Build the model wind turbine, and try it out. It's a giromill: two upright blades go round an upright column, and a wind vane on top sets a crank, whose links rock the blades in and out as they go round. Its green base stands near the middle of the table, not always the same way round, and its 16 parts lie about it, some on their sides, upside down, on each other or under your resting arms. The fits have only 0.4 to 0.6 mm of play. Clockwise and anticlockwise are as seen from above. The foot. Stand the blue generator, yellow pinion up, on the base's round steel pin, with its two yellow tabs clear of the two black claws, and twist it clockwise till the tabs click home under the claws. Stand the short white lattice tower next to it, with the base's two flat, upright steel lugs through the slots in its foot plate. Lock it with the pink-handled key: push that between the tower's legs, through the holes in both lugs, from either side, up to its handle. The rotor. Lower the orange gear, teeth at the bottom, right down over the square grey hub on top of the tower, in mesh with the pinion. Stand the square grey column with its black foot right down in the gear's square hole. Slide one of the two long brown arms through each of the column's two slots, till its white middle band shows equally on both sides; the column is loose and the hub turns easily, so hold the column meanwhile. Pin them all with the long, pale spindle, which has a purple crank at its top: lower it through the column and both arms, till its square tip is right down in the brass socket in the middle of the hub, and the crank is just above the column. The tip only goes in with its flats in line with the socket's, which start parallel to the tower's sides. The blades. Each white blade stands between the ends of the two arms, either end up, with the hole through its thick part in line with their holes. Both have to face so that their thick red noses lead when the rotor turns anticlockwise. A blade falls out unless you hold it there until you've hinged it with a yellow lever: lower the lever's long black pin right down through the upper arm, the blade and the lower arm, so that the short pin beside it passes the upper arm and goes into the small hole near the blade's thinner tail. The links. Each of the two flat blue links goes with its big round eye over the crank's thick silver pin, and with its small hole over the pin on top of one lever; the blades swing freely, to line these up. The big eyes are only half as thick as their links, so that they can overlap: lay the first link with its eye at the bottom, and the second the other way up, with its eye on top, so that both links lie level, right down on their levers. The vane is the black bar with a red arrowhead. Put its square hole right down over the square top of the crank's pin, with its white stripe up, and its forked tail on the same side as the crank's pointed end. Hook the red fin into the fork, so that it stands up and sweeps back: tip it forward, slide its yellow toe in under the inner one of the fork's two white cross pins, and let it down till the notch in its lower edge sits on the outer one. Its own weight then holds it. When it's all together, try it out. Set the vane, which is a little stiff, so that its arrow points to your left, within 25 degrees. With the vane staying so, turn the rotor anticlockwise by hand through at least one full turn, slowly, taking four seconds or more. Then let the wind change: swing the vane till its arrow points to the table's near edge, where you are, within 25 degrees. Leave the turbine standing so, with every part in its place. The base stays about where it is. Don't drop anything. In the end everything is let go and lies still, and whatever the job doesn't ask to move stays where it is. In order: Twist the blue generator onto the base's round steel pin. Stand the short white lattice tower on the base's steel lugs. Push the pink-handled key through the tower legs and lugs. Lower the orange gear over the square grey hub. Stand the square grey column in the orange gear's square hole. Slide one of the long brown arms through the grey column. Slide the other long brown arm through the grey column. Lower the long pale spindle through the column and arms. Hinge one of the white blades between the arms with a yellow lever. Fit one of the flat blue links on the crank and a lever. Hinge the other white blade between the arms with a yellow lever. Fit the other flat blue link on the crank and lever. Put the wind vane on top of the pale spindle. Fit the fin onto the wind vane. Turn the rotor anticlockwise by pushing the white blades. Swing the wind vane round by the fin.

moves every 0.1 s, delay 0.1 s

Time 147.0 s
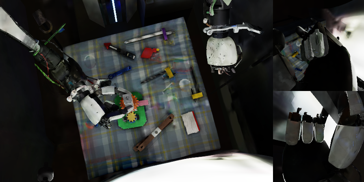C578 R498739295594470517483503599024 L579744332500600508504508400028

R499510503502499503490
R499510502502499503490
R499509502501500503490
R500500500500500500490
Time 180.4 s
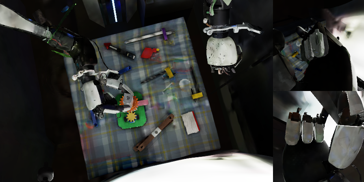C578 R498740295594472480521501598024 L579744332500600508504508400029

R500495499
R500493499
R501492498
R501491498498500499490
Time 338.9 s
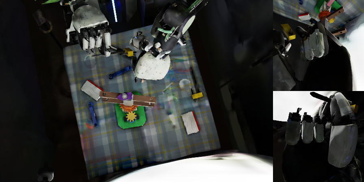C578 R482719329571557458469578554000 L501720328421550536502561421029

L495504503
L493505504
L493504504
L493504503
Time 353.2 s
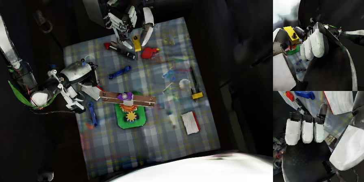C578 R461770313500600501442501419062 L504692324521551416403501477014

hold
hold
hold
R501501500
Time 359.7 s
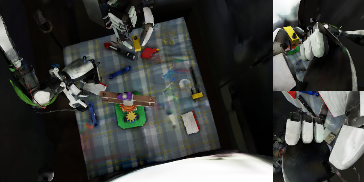C578 R463766314500600504443503418046 L504692324521551416403501477014

R494489494
R495496496
R496497497
R496497497
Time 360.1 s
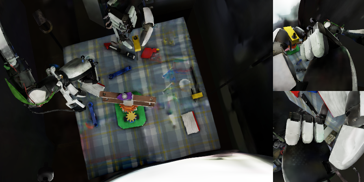C578 R462762313501600502443502418046 L504692324521551416403501477014

R496497497
R497498498
R498499498
R499499499
hold
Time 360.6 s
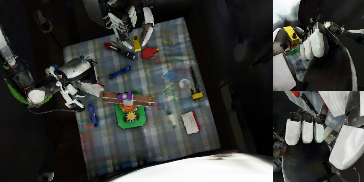C578 R462762313501600502442502418046 L504692324521551416403501477014

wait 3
R497495498505506500490
R494490497509513501490
R492487495511516501490
R491487495511516501490
R493487496511515500490
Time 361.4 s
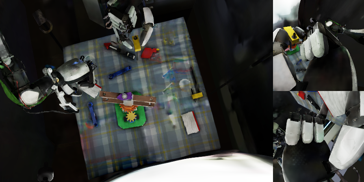C578 R460758313500599516430512430046 L504692324521551416403501477014

R492487496511516500490
R492486496512516500490
R492486496512515500490
R493487498512515499490
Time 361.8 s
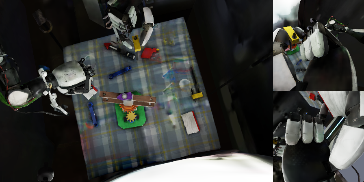C578 R458751312506594534416523452046 L504692324521551416403501477014

R494487498512515499490
R493487499513515499490
R494486499513515499490
R495487499513514499490
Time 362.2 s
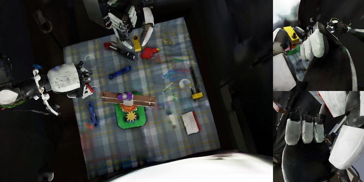C578 R456746311516585549408532475046 L504692324521551416403501477014

R495487499512514498490
R496487499513514498490
R495488499513515499490
R496488498513515498490
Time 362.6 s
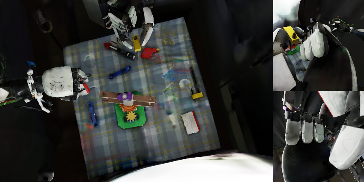C578 R455740311529575560407536499046 L504692324521551416403501477014

R496489499513515498490
R497490499513514498490
R497490499514514498490
R498491499514515498490
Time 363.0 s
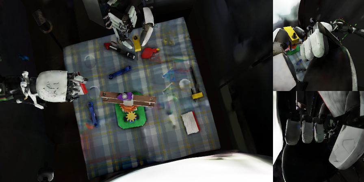C578 R454736311542563566410538521046 L504692324521551416403501477014

R498493498513515499490
R498494499513515499490
R498495498513515499490
R498497499514515499490
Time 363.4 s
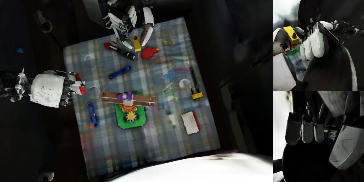C578 R454733310558547566419533548045 L504692324521551416403501477014

R499499498514515499490
R499501499514515499490
R499502499513514499490
R499504500513514499490
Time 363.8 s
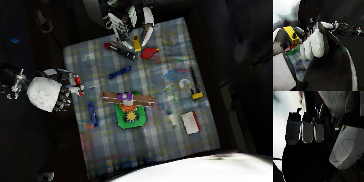C578 R454733309572533561431524569045 L504692324521551416403501477014

R500506500514515499490
R500508500514515500490
R500509500514515500490
R501510500514515499490
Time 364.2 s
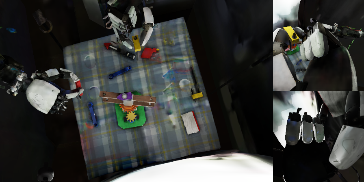C578 R454734309583523551445512583045 L504692324521551416403501477014

R502510500514515498490
R503510499514515496490
R504510497513515495490
R505509493512515494490
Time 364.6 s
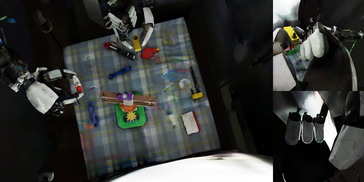C578 R455738307594510533467497594045 L504692324521551416403501477014

R507507491511515492490
R514504493508509494490
R518503497505504497490
R518502499502501498490
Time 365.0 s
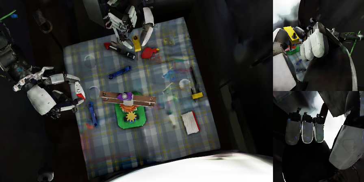C578 R458740303598503520481489597045 L504692324521551416403501477014

R515500500
R513501500
R511501500
R510501501
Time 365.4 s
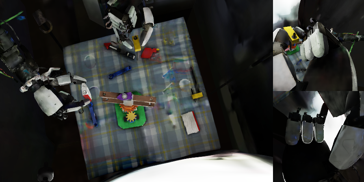C578 R462740303598501519481489597045 L504692324521551416403501477014

R510501501
R510501501
R509500501
R506500501
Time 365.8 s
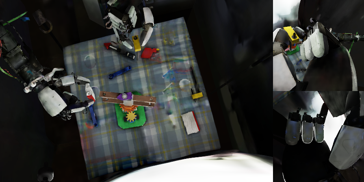C578 R465740302598500519481489597045 L504692324521551416403501477014

R503501501
R502501501
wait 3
R503500501
R506500500
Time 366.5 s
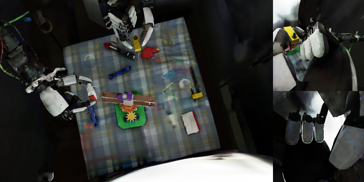C578 R466740302598500520481488597045 L504692324521551416403501477014

R508499500
R509499501501500499490
R508499501
R508498501501500498490
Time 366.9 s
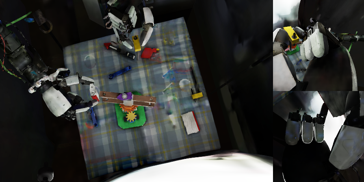C578 R469739302598500519481488597045 L504692324521551416403501477014

R506499501
R503500501
hold
hold
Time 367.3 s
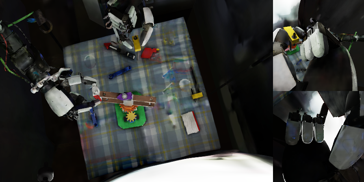C578 R470739302598499519481488597045 L504692324521551416403501477014

hold
R502499500499498500490
R505498499499497500490
R506499498
R506500498
R506501499
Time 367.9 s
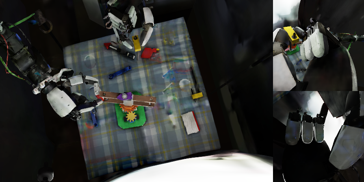C578 R472739302598499522478489597045 L504692324521551416403501477014

R506500499
R506500499
R506500499
R507500499
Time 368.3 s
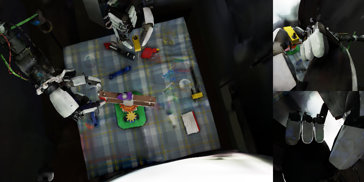C578 R474739302598499522478489597045 L504692324521551416403501477014

R507500499
R507500499
R506500499
R504500499
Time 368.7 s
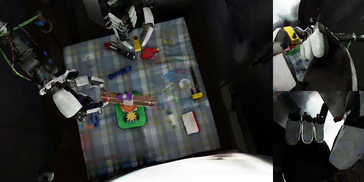C578 R477739302598499522478489597045 L504692324521551416403501477014

hold
hold
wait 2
L492500487
L484501475501500499490
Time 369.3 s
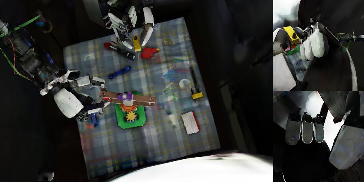C578 R477739302598499522478488597045 L504692323521552417403500476014

L480500471
L475500472500500498490
L472500472
L471499475
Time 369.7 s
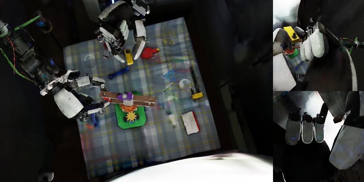C578 R477739301598499522478488597045 L497692314522552418403501475014

L469499477498500499490
L468499479
L469498481
L479498489
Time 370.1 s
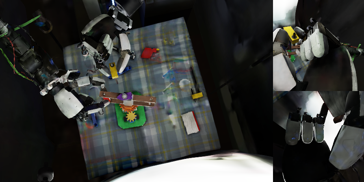C578 R477739301598499522478488597045 L485692304523551417403501474014

L483500492
L484502492499499500490
L486503491
L485501494
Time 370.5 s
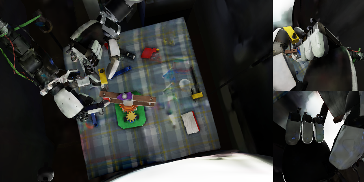C578 R477739301598499522478488597045 L480692301524551417404501473014

L488501495
L493504497
L497507499
L499508500
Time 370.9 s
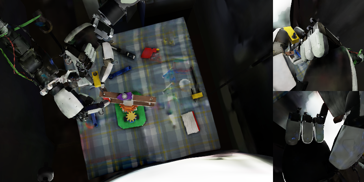C578 R477739301598499522478488597045 L477693300523550417403501474014

L500507500
L500506500
L499503500
hold
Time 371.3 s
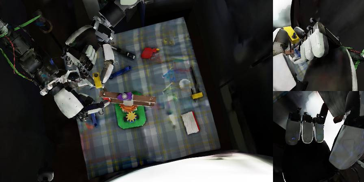C578 R477739301598499522478488597045 L477696300524550417404501473014

hold
hold
L500501499
L500503499500500501490
L500504498
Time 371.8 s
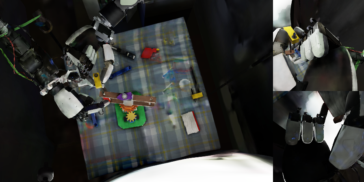C578 R477739301598499522478488597045 L477696300523550417404501473014

L500504498500499500490
L500504498
L499504499
L500505499
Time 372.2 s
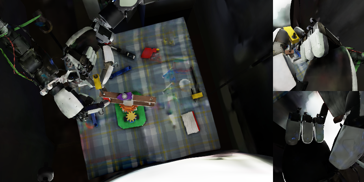C578 R477739301598499522478488597045 L477698299523551417404500473014

L500506499
L500507499
L500507500
L500506500
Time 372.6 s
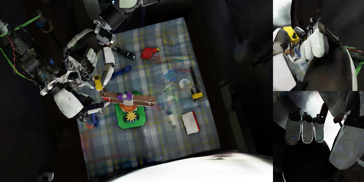C578 R477739301598499522478488597045 L477701299524551417404501472014

L500506500
L499506500
L500506499
L499506499
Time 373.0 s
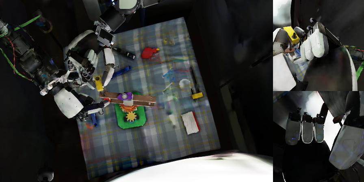C578 R477739301598499522478488597045 L477703299524551417404501472014

L499506500
L500508500
L500509500
L501511500
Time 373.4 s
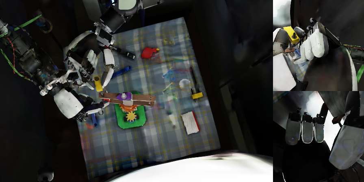C578 R477739301598500522478488597045 L477703299524548416404500473014

L501513499
L502514499503499500490
L502515500503499501490
L502514500504499501490
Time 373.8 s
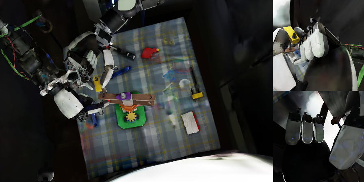C578 R477739301598500522478488597045 L476704299523547415403500474014

L500500500500500500490
L500500500
L500502500
L500503500
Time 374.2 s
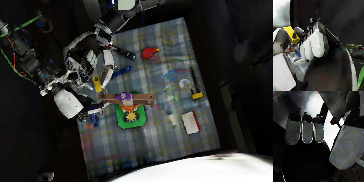C578 R477739301598499522478488597045 L476704299523546414403500474014

L500503500
L500503500
L500501500
L500500500
L500498500
L500497500
L500497500
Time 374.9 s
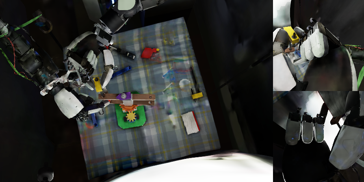C578 R477739301598499522478488597045 L477704299524547415404500473014

L500497500
L501498501
L502498501501500500490
L503498501502500499490
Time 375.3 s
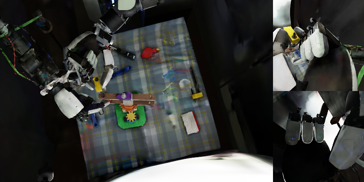C578 R477739301597499522478489597045 L477704299524548415404500473014

L503498501
L502499501502499500490
L503498501
L502498501
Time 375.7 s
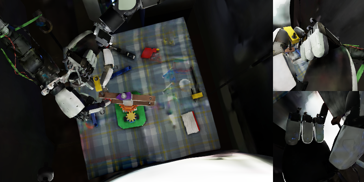C578 R478739302597498523477488597045 L477703299524550417404502473014

L501498501
hold
hold
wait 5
L501499500
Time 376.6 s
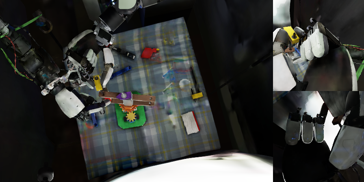C578 R478739302597498523477488597045 L477703300524550417404502473014

L501498500
L501497500
L501496500
L501497500
L501498500
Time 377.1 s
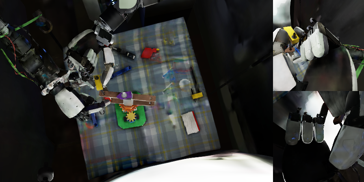C578 R478739302597498522478488597045 L477703300524551417404501473014

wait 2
R499500500
R498500499
R498501499
R498500498
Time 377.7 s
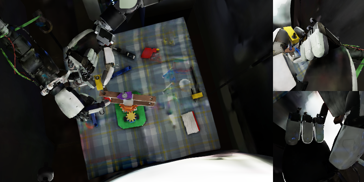C578 R478739301597498522478488597045 L477702300524551417404501473014

R499500499
hold
hold
hold
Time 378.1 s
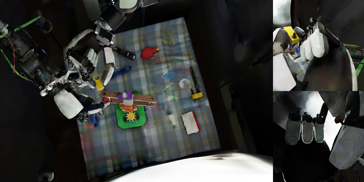C578 R477739301597498522478488597045 L477702300524551417404501473014

L499501500
L500503500
L500504500
L500505500
L500506500
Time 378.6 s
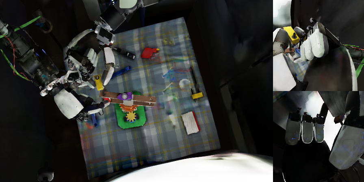C578 R477739301597498522478488597045 L478702300524550417404501473014

L500506500
L499506500
L499506500
L499506501
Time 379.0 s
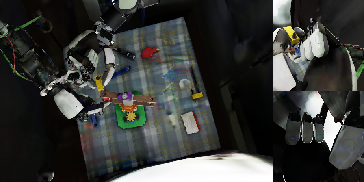C578 R477739301597498522478488597045 L478704300524550417404501473014

L499506501
L499505500
L499504500
L500504500
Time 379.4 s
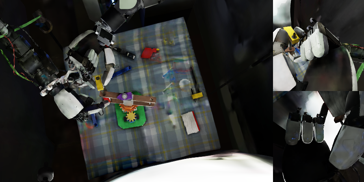C578 R477739301597498522478488597045 L477704300524549416404501473014

L500503500
L500503500
L499504501
L500503500
hold
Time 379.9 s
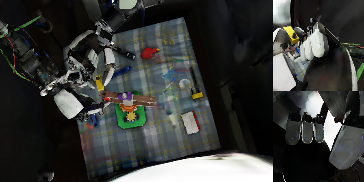C578 R477739301597498523477489597045 L477705300524550417404501473014

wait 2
L500503500501499500490
L500506500
L501508500
L500508500500498500490
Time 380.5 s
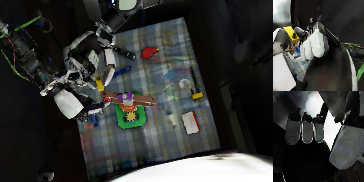C578 R477739301597498523477489597045 L478706300524550417404501473014

L500508499
L500508499
L501509499500498499490
L501510500
